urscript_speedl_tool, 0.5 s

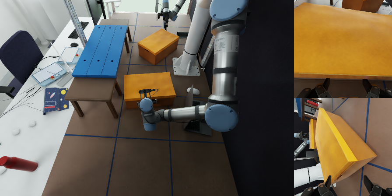R 231 856 1557, 3 60 -80, -1 80 60, 87. L 8 917 582, 3 81 58, 99 -11 10, 88. Camera 1013, 1 83 56, 100 -1 0

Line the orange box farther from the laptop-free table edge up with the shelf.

speedl(in_tool([-0.047, -0.011, 0.034, -0.05, 0.08, -0.43]), a=5) # right
rq_move(1) # right
speedl(in_tool([0.048, -0.009, 0.031, -0.02, -0.01, 0.07]), a=5) # left
rq_move(0) # left
